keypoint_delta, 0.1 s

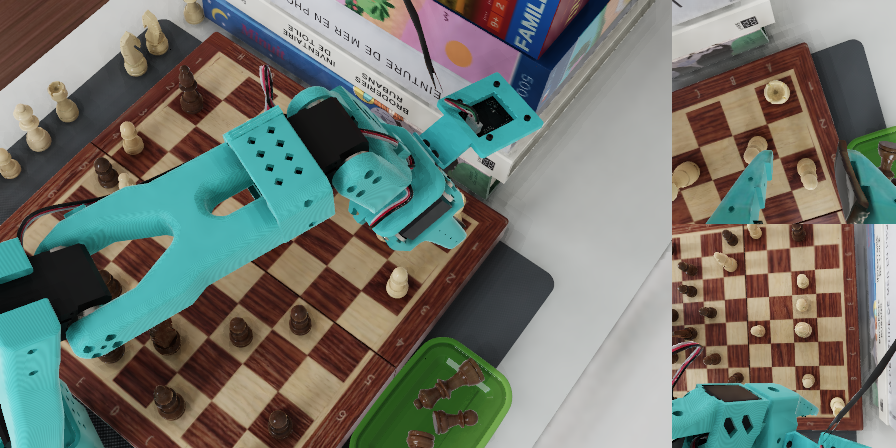R 70 459 239, 41 87 26, 54 0 -84, 21. Camera 555, 1 89 45, 100 -1 0

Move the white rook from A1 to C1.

R499497505505498498500499506
